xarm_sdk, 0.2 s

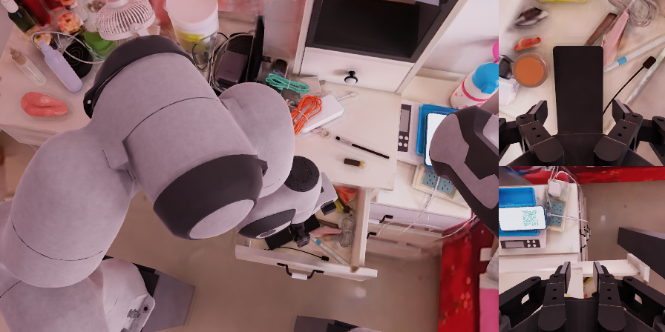R 382 -337 177, 0 0 -100, -100 -5 0, 28. L 260 -60 -88, -6 -5 -100, -77 -63 8, 78. Camera 43 -17 959, 30 8 -95, 26 -96 0
right.set_servo_cartesian([381.9, -337.2, 176.8, 180.0, 0.1, -87.1])
right.set_gripper_position(281)
left.set_servo_cartesian([260.3, -60.3, -88.5, 175.4, -0.1, -51.0])
left.set_gripper_position(777)

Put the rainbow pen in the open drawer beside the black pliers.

right.set_servo_cartesian([382.2, -337.0, 176.7, 179.9, 0.1, -87.1])
left.set_servo_cartesian([262.4, -55.3, -33.8, 175.1, 0.2, -50.8])
